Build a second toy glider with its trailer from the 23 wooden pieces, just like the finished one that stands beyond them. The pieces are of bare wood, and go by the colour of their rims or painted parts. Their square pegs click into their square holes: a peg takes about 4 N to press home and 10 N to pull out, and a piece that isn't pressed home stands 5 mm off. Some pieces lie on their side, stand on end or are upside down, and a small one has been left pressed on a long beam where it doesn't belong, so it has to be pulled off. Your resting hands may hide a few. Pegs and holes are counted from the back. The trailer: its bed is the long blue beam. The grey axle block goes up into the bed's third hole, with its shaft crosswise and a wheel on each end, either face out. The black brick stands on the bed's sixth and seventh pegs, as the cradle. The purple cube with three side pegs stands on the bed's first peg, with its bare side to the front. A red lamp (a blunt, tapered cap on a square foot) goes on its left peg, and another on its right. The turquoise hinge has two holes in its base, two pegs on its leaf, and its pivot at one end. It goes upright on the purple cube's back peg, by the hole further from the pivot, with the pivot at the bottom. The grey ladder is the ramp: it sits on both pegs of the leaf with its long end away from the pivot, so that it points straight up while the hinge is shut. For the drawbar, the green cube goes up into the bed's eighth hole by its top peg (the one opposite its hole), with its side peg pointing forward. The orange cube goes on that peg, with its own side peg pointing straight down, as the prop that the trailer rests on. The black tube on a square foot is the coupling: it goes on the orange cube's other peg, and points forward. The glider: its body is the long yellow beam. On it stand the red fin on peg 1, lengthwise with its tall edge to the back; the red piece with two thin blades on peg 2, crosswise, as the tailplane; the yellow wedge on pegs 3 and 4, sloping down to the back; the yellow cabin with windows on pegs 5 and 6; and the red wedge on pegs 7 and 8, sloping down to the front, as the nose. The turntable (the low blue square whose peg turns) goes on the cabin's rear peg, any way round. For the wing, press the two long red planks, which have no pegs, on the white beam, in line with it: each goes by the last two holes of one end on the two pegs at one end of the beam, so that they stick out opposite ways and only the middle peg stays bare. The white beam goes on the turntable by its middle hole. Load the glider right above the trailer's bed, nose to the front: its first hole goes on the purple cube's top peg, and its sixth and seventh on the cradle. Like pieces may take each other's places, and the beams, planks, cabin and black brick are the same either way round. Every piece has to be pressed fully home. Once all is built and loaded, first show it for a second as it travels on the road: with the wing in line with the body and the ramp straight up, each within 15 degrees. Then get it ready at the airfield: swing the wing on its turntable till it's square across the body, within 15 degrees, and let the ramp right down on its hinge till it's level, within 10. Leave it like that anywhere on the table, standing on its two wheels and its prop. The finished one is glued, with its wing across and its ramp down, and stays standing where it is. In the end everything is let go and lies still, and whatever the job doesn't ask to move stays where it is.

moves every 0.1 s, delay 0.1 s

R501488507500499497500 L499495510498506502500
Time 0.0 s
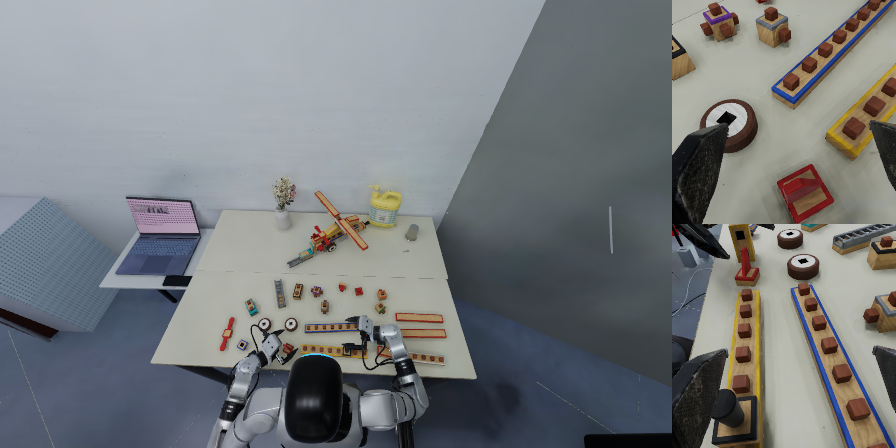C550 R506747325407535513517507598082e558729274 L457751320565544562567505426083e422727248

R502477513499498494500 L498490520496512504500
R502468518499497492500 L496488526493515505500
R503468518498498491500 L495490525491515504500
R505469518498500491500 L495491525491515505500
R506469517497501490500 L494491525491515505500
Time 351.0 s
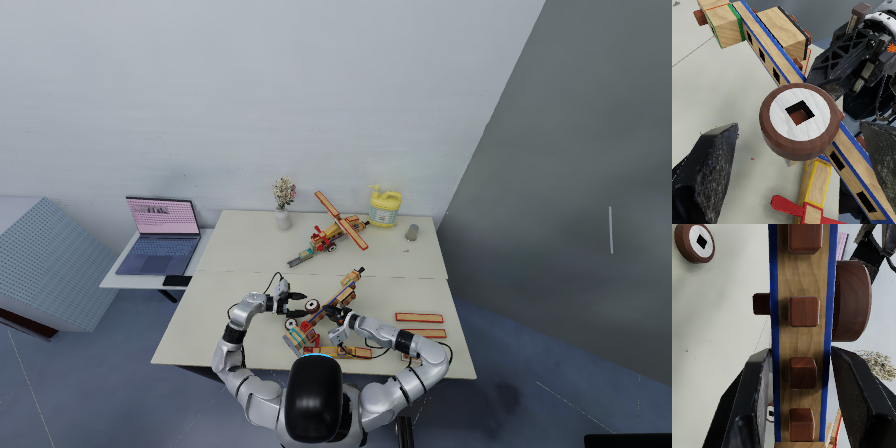C550 R489720335420538546474408530031e564688290 L474716338593534511524466409071e418711293

R500480500 L483532499504498511500
R499473499 L484531500505498511500
R498473497 L483531500506498512500
R498483497 L483531501506498512500
R499492498 L482531501505498512500
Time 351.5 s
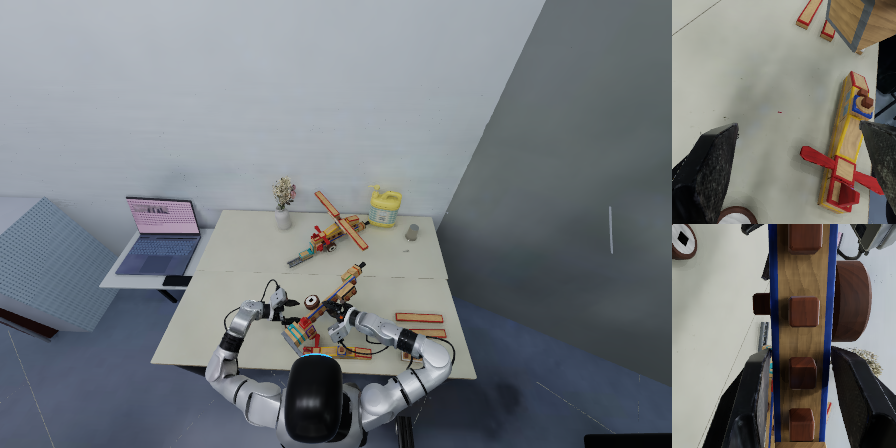C550 R489711336420537547473408528031e565685289 L466732337585549517532476408071e415713286

R499499498 L483532501505498512500
L482532501505498512500
L481532501505498512500
L481532502505498512500
L481530502505497512500
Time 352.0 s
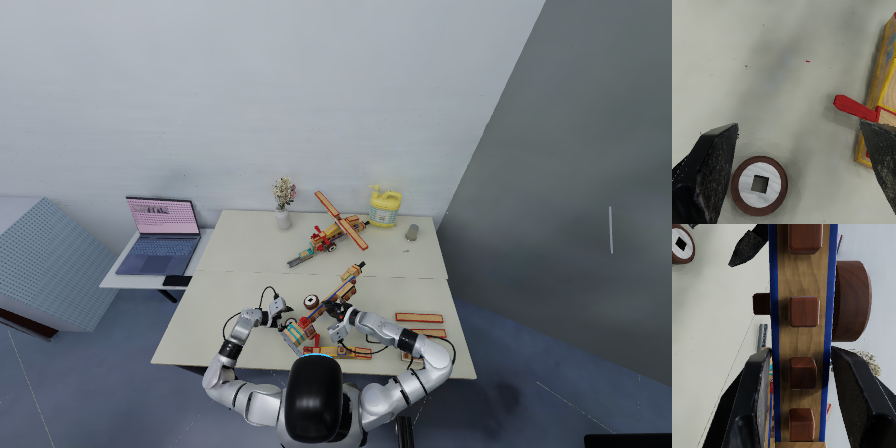C550 R489710335420538546474408529031e565685289 L460745337577560522537486408071e414715282

L484526502504498510500
L488521501503498508500
L492513501502499505500
L494512500502499504500
L494511501502499504500
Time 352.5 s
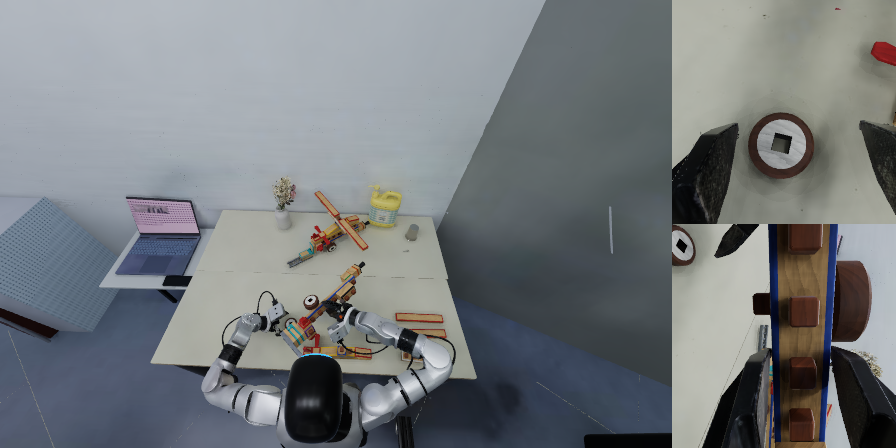C550 R489710335420538546474408529031e565685289 L455754337569567526540495409071e414717280

L494511501502499504500
L494510501501499503500
L495509500501499503500
L495509500501499503500
L495509500501499503500
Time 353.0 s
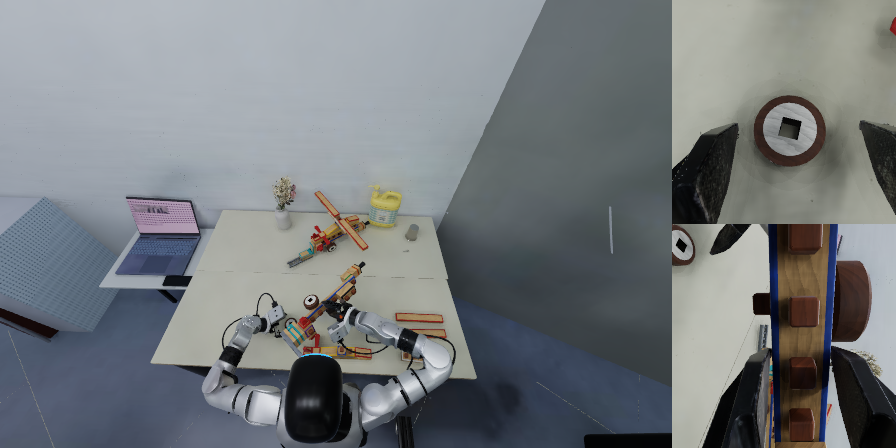C550 R489710335420538546474408529031e565685289 L453758337566570529542498409071e414717279

L496507500
L497505500
L499502500
hold
hold
